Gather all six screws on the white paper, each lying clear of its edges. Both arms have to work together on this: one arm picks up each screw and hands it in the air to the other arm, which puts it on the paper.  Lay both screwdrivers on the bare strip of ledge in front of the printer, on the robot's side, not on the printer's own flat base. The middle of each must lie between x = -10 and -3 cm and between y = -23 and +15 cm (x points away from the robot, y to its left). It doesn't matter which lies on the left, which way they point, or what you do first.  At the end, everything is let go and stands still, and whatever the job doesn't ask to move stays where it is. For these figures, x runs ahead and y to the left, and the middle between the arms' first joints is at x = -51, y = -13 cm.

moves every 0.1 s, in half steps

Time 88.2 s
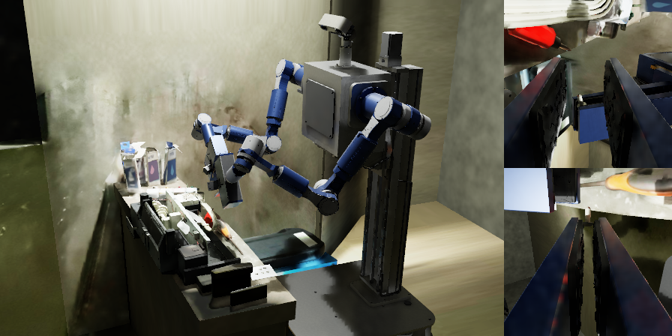C520 R478681678528558424480582554004e518665758 L471679674472557577479418553019e555667627

L503510510500500500495
L501512513500500500495
L502510511
L502506507
L501502503500500500495
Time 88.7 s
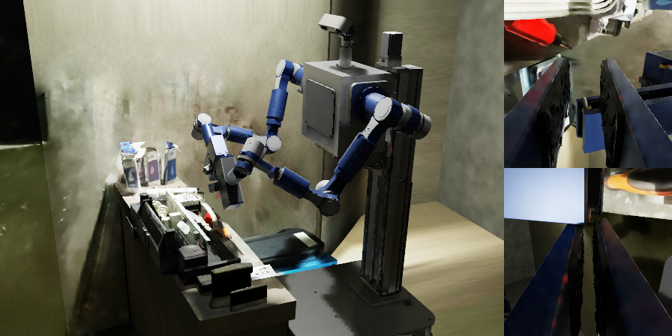C520 R478681678528558424480582554004e518665758 L471682677472557577479418553014e556668628

L500500500500500500495
L500500500500500500495
L500500500500500500495
L500500500500500500495
L500500500500500500495
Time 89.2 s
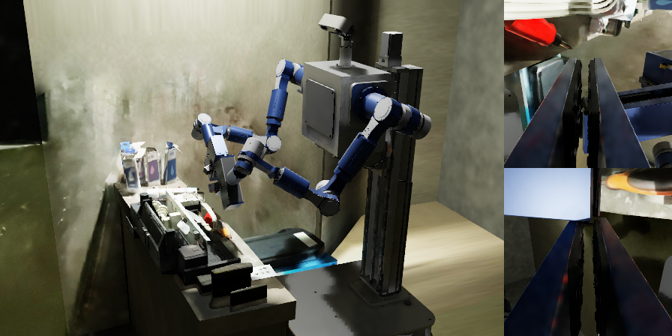C520 R478681678528558424480582554004e518665758 L471682677472557577479418553003e556668628

hold
hold
hold
L500500500500500500507
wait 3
R500500500500500500514
R500500500500500500509
hold
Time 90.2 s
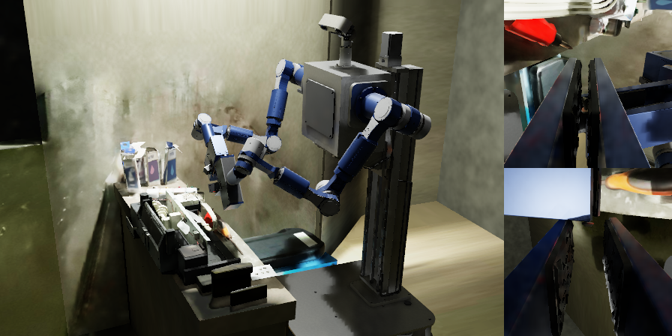C520 R478681678528558424480582554014e518665758 L471682677472557577479418553003e556668628

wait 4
R500498500
L498500499
R499498504 L496498494
R498496506 L493494489
R497494508 L506490462492500499500
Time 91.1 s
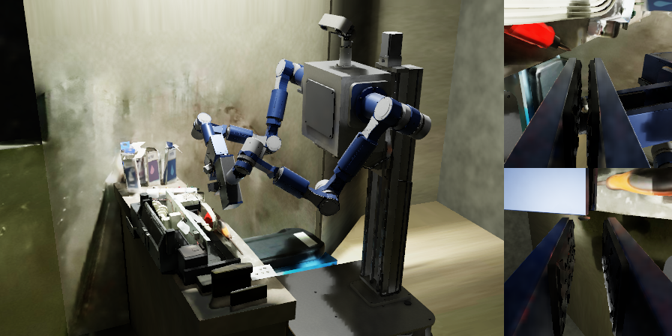C520 R478681679528558423480582554014e517665758 L471681675472557577480418554003e556667627

R499494508 L517486436486498497500
R498492512 L531498411474496497500
R497490514 L539512395463496495500
R496488518 L542520386458496493500
R497486520 L543522384456496492500
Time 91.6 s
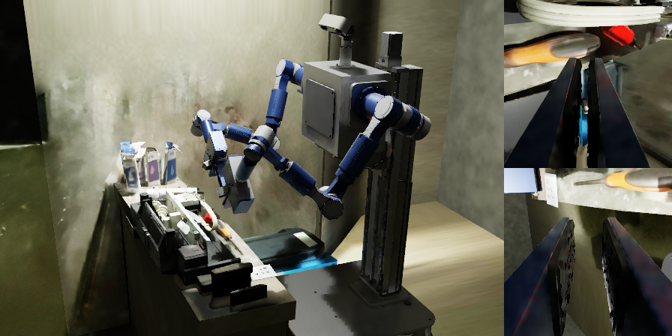C520 R477678682528558423479582554014e516665759 L481683650474578556474438574003e557665615

R496486522 L543522384456496492500
R495486524 L541520383457496495500
R494484528 L542520386457496495500
R495482530 L542522386456496492500
R495484530 L541524389458496493500
